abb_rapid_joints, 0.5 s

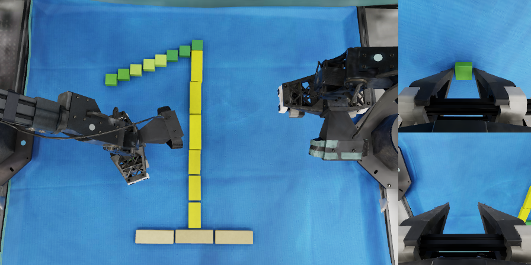R joints -8 -17 35 0 72 -98, 41 -220 164, 0 -1 -100, 0 100 -1, 47. L joints -4 12 35 -1 43 -24, -23 147 14, 0 0 -100, -94 -35 0, 34. Camera -158 8 801, 23 -2 -97, 0 -100 2
T_ROB_R: MoveAbsJ [-7.9,-17.0,35.1,-0.2,72.4,-97.9], vmax, fine, tool0;
T_ROB_R: g_MoveTo 47.3;
T_ROB_L: MoveAbsJ [-3.7,11.6,35.5,-0.7,42.8,-24.3], vmax, fine, tool0;
T_ROB_L: g_MoveTo 33.9;

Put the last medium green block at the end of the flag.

T_ROB_R: g_MoveTo 47.9;
T_ROB_L: MoveAbsJ [-3.2,8.2,34.6,-0.6,47.3,-23.9], vmax, fine, tool0;
T_ROB_L: g_MoveTo 13.8;
